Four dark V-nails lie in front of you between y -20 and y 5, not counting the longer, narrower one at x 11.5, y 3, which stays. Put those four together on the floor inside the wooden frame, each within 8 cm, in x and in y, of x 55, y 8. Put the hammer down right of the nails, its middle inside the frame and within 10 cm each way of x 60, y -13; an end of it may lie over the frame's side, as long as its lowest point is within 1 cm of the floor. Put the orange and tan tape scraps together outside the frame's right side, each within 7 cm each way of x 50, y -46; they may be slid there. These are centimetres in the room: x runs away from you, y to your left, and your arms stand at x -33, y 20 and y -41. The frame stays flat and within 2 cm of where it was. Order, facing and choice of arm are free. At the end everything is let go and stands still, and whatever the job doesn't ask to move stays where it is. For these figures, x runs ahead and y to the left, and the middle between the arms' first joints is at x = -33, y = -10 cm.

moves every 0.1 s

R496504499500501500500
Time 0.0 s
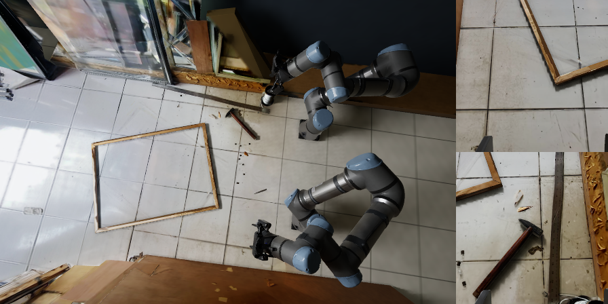C578 R554734392456589508516500599088 L527732208454589506514500599087

R487514497499504499500
R473531492499508498500
R458551487498514497500
R446572482498519496500
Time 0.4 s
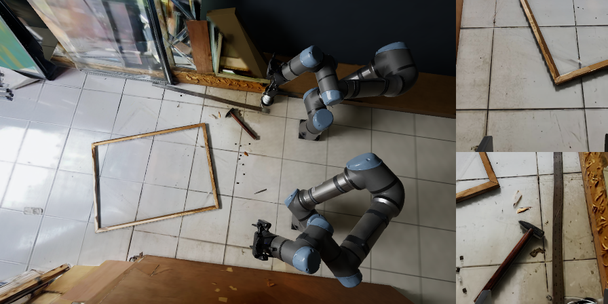C578 R550738391457590509520500598088 L527732208454589506514500599087

R438592476498524495500
R437609471499527496500
R453588476499522497500
R458596474500524498500
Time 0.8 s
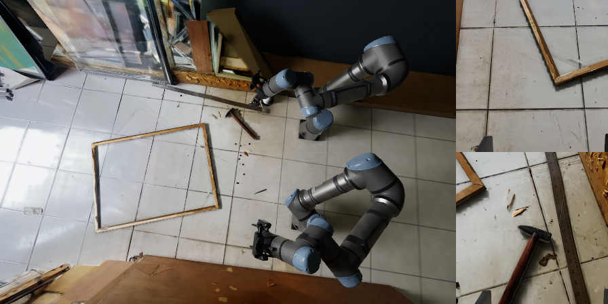C578 R534762384463592516541501591088 L527732208454589506514500599087

R465602474501525499500
R471612472501527500500
R478616473502528501500
R487611476503526502500
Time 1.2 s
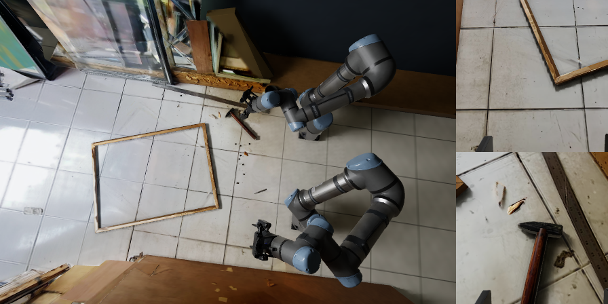C578 R526788378468592524560500580088 L527732208454589506514500599087

R494599480503524503500
R500581485503519503500
R502560490502514503500
R503538494502509502500
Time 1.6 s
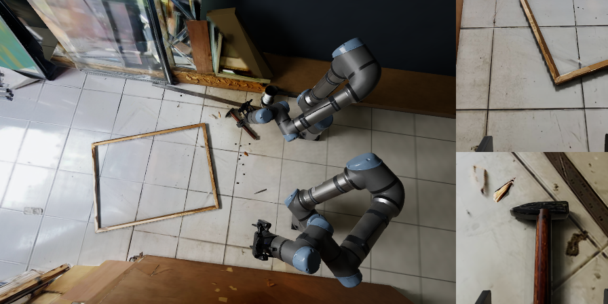C578 R525808373471590531572500569088 L527732208454589506514500599087

R502522497501506502500
R501511499501503501500
R501506499
R500503500
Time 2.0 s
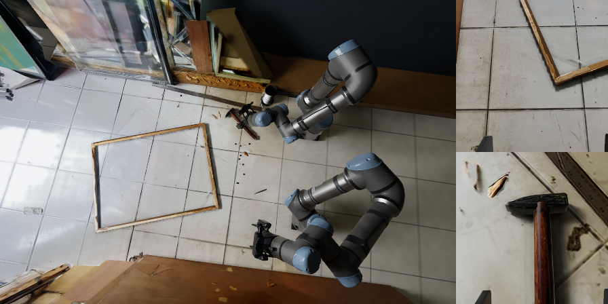C578 R526812373471590533575500566088 L527732208454589506514500599087

hold
hold
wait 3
R497505502
R491520507500501500500
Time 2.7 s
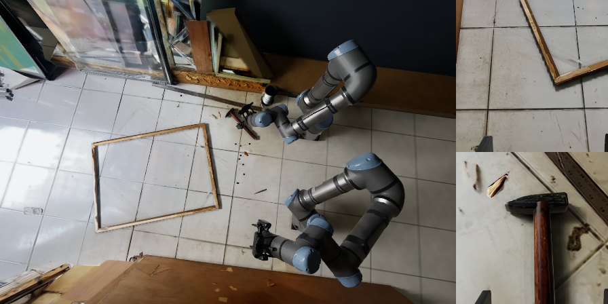C578 R526813373471590533575500566088 L527732208454589506514500599087

R483540515500503500500
R479558522500504500500
R478566527500504500500
R483560525500504500500
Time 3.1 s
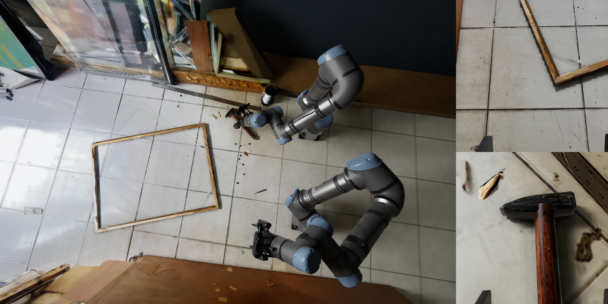C578 R521825377472590534577500564088 L527732208454589506514500599087

R489544519
R494528512
R497515507
R499507503
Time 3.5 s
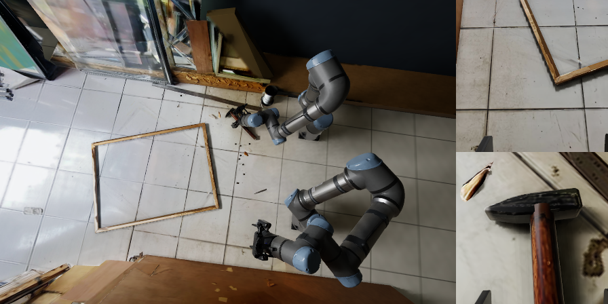C578 R519833381472590535578500563088 L527732208454589506514500599087

R500503502
hold
hold
hold
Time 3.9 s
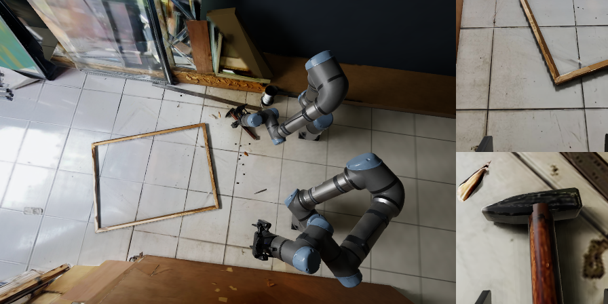C578 R519834381472590535578500562088 L527732208454589506514500599087

hold
hold
R500499499500500500460
R500499499500500500460
R499499499500500500460
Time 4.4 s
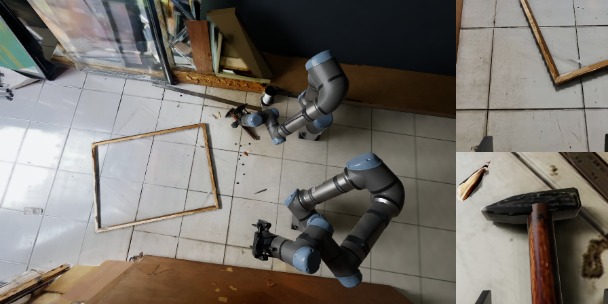C578 R519834381473590535578500563080 L527732208454589506514500599087

hold
R499500500500500500460
R499500500499500500460
R499500500500500500460
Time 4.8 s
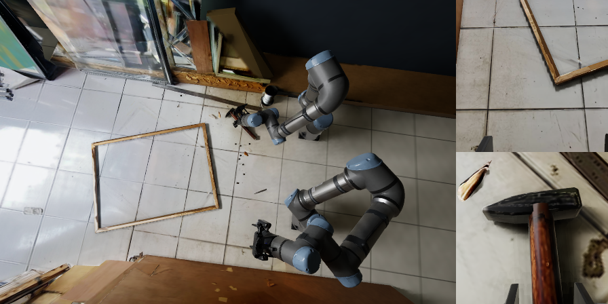C578 R519833381473590534578500563041 L527732208454589506514500599087

R500500500500500500460
R500500500500500500466
R500501500500500500475
R500501500500500500475
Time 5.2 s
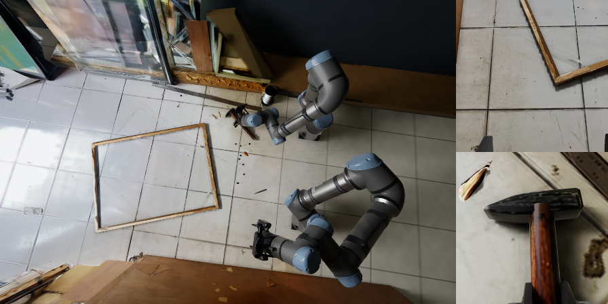C578 R519833381473590534578500563025 L527732208454589506514500599087

R498492500500500500475
R495471500
R493450501
R493443501
R495454501
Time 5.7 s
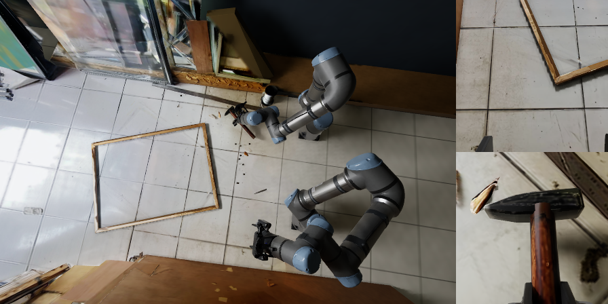C578 R517825381473590534578500563025 L527732208454589506514500599087

R497468501
R499482501
R499491501
R500495500
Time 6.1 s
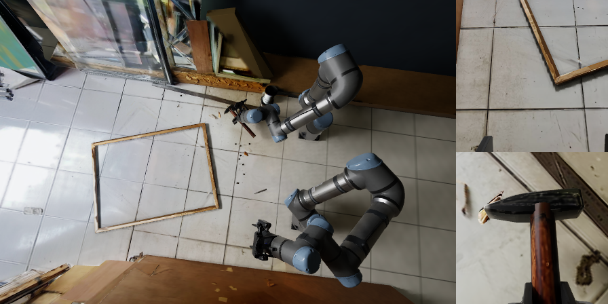C578 R517819381473590534578500563025 L527732208454589506514500599087

R500497500
hold
hold
hold
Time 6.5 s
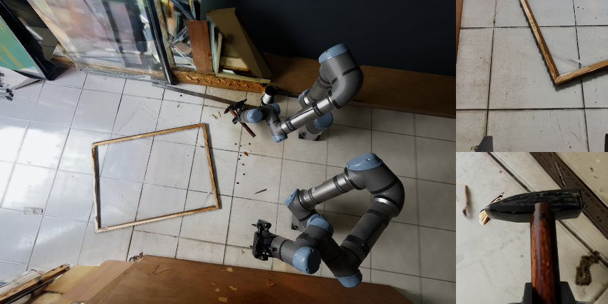C578 R517818381473590534578500563025 L527732208454589506514500599087

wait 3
R496500498
R487499494500497499490
R472497486499494499490
R454495477499490498490
R435493468498487497490
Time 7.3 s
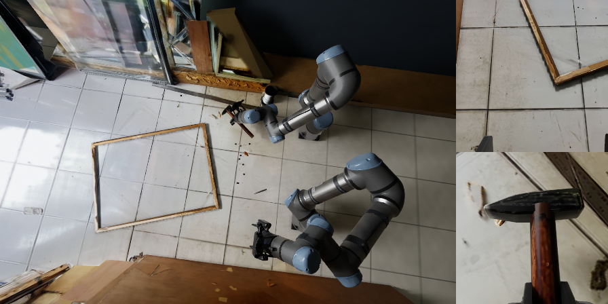C578 R511818378472590533575500566025 L527732208454589506514500599087

R417491459498483497490
R402491451498479497490
R389492445498476497490
R380494440498473497490
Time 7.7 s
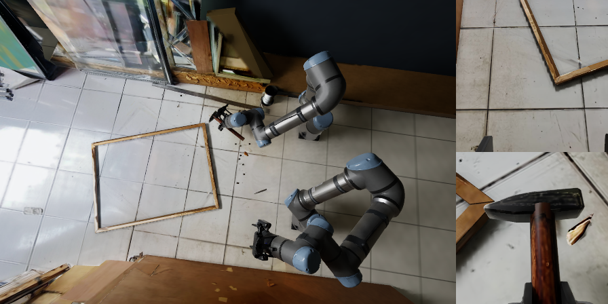C578 R489815367469591526564499577025 L527732208454589506514500599087

R406496454498479498490
R402498452498477498490
R399501450498475499490
R389503445499472500490
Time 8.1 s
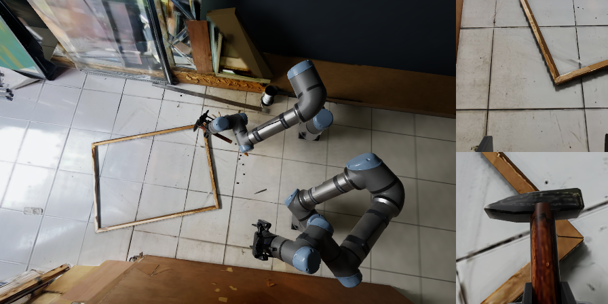C578 R464814355466592518547500588025 L527732208454589506514500599087

R383506442499469500490
R409506455500476501490
R412509456500476501490
R416511458500475502490
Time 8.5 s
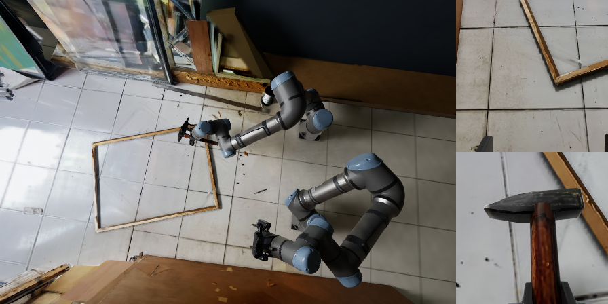C578 R442815344463592510528501596025 L527732208454589506514500599087

R415514457500474502490
R416515458500473503490
R423516461501474503490
R433516466501476504490
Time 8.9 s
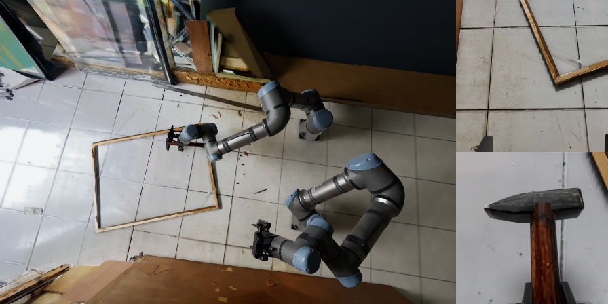C578 R419818332459591501504501600025 L527732208454589506514500599087

R444515471501479504490
R457513477501483503490
R470511484501488502490
R481508490500492501490
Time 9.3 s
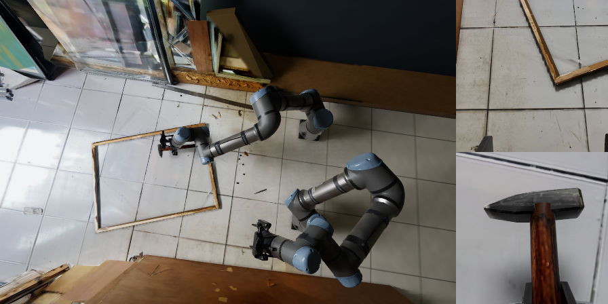C578 R408821326457590495489500599025 L527732208454589506514500599087

R490505495500496501490
R495503498
R498502499
R499502500
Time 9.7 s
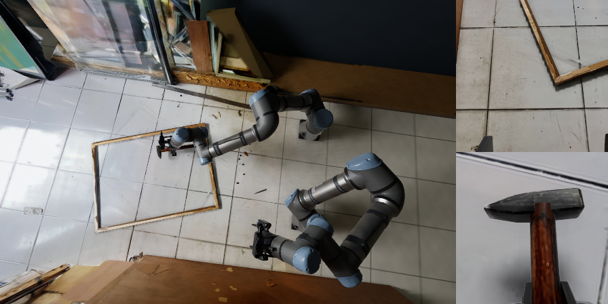C578 R406822325457590494487500599025 L527732208454589506514500599087

hold
hold
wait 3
R498511500
R494531501
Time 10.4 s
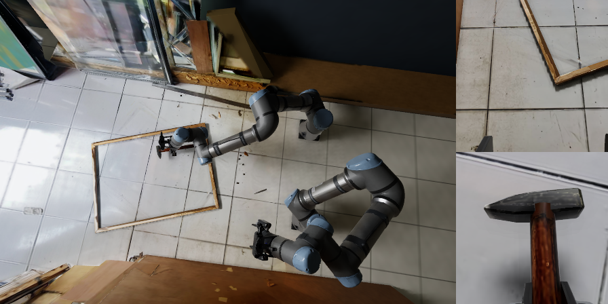C578 R406823325456590494487500599025 L527732208454589506514500599087

R492542501
R493536501
R495525501
R497514500
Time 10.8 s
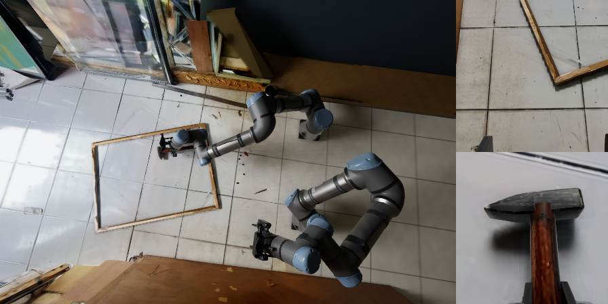C578 R404832325457590494487500599025 L527732208454589506514500599087

R498506500
R499503500
hold
hold
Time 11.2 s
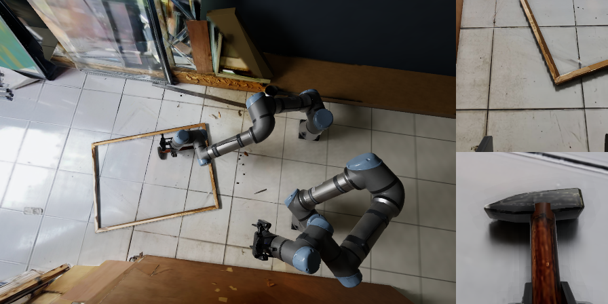C578 R404833326456590494487500599025 L527732208454589506514500599087

hold
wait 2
R500498500500500500520
R500498500500500500520
R500492500500500500520
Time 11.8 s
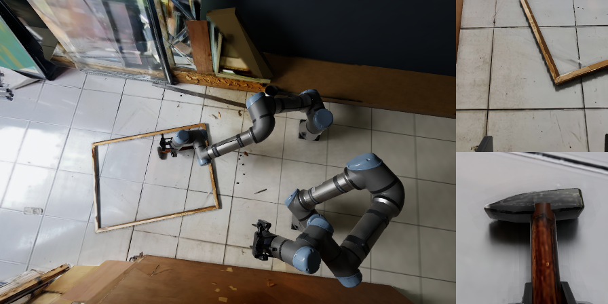C578 R404833326456590494487500599025 L527732208454589506514500599087

R500486500500500500520
R500481500500500500513
R500478500
R500476500
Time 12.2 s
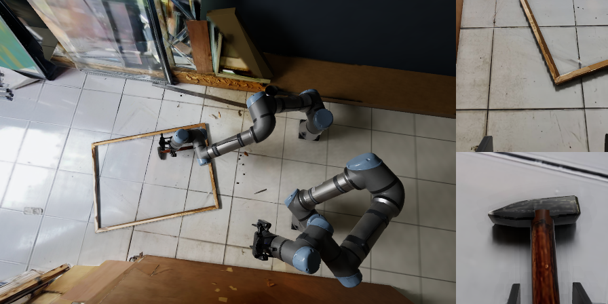C578 R404829326456590494487500599045 L527732208454589506514500599087

R500475500
R500481500
R500486500
R500492500
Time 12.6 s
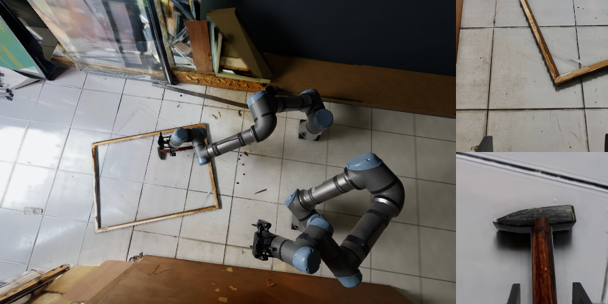C578 R404825326456590494487500599045 L527732208454589506514500599087

R500496500
R500498500
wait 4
R501500501
R504499506
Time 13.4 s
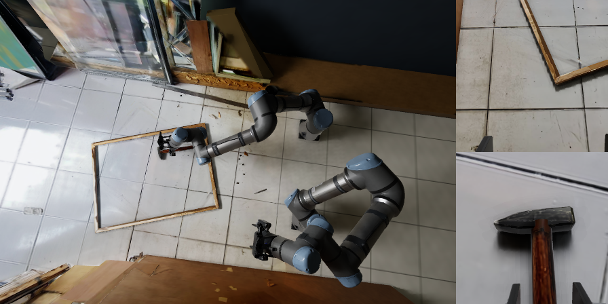C578 R404824326456590494487500599045 L527732208454589506514500599087

R508498512
R514497521500502501500
R520495530
R528494539500503502500
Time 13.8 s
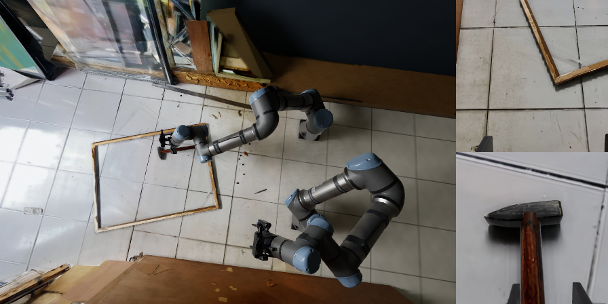C578 R407823330456590494488500599045 L527732208454589506514500599087

R536492548500504502500
R545492555500504503500
R555491561500505503500
R565491565500505503500
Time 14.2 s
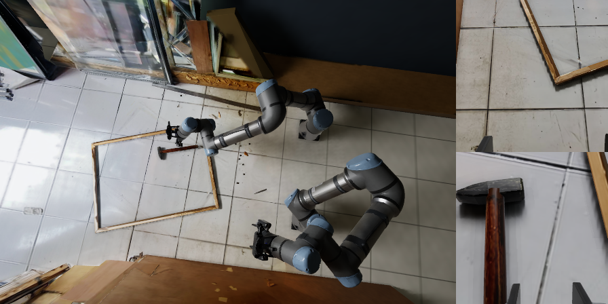C578 R415821340454589495490500600045 L527732208454589506514500599087

R575492568500506503500
R585493570500506504500
R594494571500506504500
R601495570500506504500
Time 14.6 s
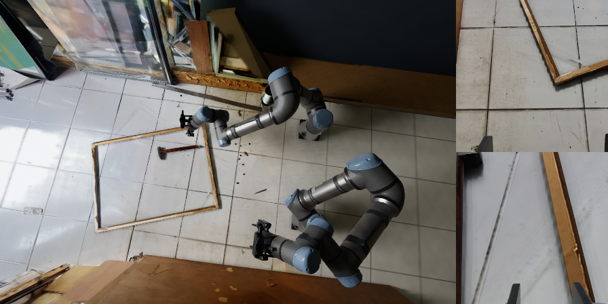C578 R435818359451587498496500600045 L527732208454589506514500599087

R607496568500506504500
R611497564500506504500
R613498560500506503500
R612500555500506503500
